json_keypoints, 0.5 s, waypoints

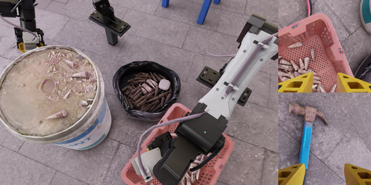R 357 -453 187, 50 9 -86, 80 -43 42, 47. L 421 247 244, 27 -28 -92, -43 -89 14, 28. Camera 512 262 845, -36 -28 -89, -59 81 -1
{"right": {"points": [296.4, -464.7, 290.2, 329.7, -438.8, 173.0, 383.4, -468.0, 201.1]}, "left": {"points": [389.2, 280.9, 354.9, 411.1, 225.8, 247.8, 431.9, 268.5, 240.8]}}

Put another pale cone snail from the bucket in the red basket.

{"right": {"points": [296.4, -464.6, 290.2, 329.5, -438.6, 172.8, 383.7, -468.1, 201.1]}, "left": {"points": [403.6, 189.6, 505.6, 449.4, 133.4, 407.1, 474.8, 174.2, 407.3]}}
